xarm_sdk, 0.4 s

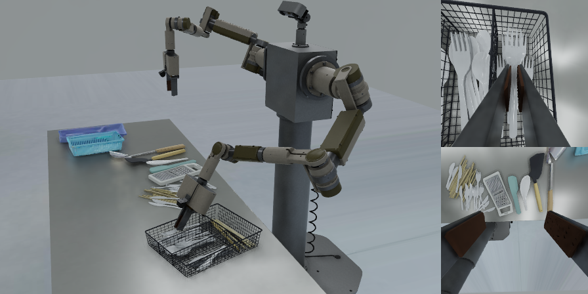R 426 -388 382, -1 -1 -100, -4 -100 1, 84. L 585 270 62, 51 6 -86, 29 -95 10, 7. Camera 952 1671 878, -33 -88 -34, -94 35 0
right.set_servo_cartesian([425.8, -387.7, 382.0, 179.3, 0.6, -2.2])
right.set_gripper_position(850)
left.set_servo_cartesian([584.8, 269.7, 62.2, 173.1, -29.9, 20.3])
left.set_gripper_position(72)

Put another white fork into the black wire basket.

right.set_servo_cartesian([425.9, -387.7, 382.0, 179.3, 0.7, -2.2])
left.set_servo_cartesian([583.1, 269.9, 46.6, 173.2, -29.8, 20.6])
left.set_gripper_position(213)
